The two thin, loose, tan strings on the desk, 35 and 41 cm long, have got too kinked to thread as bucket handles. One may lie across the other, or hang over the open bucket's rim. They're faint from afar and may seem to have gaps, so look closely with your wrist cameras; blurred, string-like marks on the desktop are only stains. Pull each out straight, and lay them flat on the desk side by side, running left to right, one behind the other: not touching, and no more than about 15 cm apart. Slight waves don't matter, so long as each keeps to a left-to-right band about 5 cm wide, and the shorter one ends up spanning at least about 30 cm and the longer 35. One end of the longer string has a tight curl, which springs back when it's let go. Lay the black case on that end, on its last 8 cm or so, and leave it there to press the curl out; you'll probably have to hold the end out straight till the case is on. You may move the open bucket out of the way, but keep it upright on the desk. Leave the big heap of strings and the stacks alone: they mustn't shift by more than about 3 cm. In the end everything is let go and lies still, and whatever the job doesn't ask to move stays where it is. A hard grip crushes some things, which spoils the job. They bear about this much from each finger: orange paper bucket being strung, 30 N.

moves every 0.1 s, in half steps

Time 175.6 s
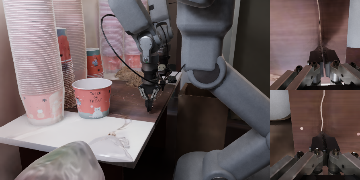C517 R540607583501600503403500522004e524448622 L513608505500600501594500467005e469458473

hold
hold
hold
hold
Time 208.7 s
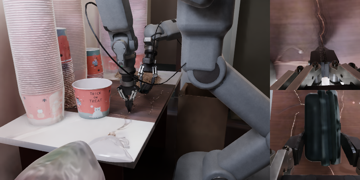C517 R515596557486588455403497523054e600520643 L492608506505599514594500467000e472450458

R457500399
R461500403
R464506413492496505490
R480508456504500498490e347372568
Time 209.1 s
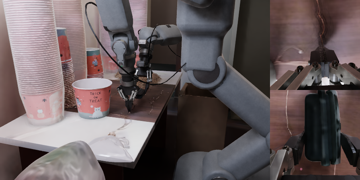C517 R507596537485585449403496522054e585529639 L492608506505599514594500467000e472450458

R482506451508502495490e307338569
R477520468514504497490e317360542
R475534466514504497490e342406506
R480538476510500499490e394454487
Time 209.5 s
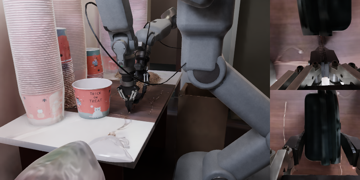C517 R503598526486587452403497524054e558513644 L492608506505599514594500467000e472450458

R484530481
R491520489
R495512488
R498508496e480486498
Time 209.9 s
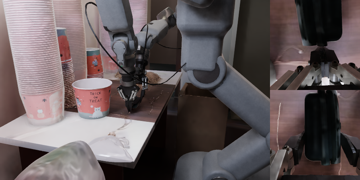C517 R502601524486587453403497523054e552512642 L492608506505599514594500467000e472450458

R500504500e482482500
R496502502
hold
hold
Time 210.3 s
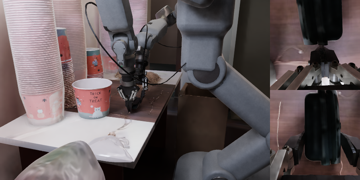C517 R502602524486587453403496523054e549510642 L492608506505599514594500467000e472450458

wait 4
R498502498
R498504498
R498508496e478482496
R498510496e469476495
R496510500
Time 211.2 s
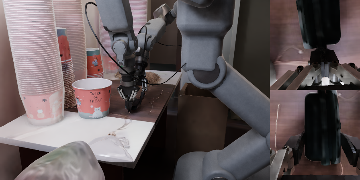C517 R501603523486587453403497523054e546508641 L492608506505599514594500467000e472450458

R496510502
R498510500
R500510502e475476494
R500510502e469468495
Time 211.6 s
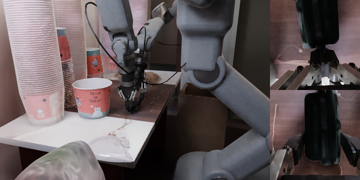C517 R501604522485587452403496523054e544506641 L492608506504599514594500467000e472450458

R501510506
R501508506
R503506506
R502506504
R502506504
R502506504
R500500500
hold
